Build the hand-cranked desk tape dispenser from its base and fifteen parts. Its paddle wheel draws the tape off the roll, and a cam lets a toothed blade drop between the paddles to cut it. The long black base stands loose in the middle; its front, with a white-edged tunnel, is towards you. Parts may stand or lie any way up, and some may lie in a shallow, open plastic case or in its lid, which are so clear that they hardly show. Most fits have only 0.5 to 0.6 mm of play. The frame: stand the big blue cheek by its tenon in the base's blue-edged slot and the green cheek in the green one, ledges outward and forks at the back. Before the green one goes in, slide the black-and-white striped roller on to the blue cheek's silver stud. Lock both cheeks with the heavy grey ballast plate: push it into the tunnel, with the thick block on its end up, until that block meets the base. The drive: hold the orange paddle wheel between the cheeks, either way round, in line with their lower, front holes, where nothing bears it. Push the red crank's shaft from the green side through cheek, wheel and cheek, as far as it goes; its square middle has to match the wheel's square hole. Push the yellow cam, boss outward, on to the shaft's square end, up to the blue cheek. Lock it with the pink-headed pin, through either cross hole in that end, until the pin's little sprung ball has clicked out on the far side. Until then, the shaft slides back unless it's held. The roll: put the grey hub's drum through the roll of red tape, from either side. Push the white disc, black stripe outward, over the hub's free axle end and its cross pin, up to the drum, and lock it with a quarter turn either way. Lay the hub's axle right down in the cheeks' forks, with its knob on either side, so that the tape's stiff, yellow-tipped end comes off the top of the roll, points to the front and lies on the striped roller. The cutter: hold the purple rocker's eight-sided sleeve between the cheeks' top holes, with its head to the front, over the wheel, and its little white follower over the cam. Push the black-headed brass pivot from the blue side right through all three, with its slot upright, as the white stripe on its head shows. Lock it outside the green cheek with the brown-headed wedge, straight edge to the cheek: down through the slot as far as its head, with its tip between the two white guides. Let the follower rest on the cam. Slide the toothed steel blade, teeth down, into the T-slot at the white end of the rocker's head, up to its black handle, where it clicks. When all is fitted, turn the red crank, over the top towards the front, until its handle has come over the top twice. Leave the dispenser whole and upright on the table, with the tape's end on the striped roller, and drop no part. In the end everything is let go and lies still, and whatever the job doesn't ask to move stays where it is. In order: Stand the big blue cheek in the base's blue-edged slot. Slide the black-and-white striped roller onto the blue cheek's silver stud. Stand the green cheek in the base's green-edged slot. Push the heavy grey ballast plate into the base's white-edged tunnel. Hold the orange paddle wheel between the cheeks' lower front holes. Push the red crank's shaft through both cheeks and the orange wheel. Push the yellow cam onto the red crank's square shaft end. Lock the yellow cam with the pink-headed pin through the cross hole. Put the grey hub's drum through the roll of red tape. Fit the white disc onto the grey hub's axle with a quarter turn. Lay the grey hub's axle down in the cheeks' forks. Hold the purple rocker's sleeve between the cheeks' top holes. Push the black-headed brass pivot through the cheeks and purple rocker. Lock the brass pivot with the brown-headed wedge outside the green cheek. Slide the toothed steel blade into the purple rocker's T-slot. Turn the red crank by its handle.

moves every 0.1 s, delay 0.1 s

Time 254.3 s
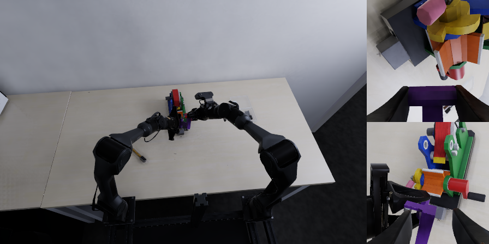C557 R508701399444570544582538543040 L493723398542576550511441580047

R513504511512521506500 L498494506
R501507490517523509500 L497494506
R490507471521524513500 L497494506
R488505460522521512500 L498495505
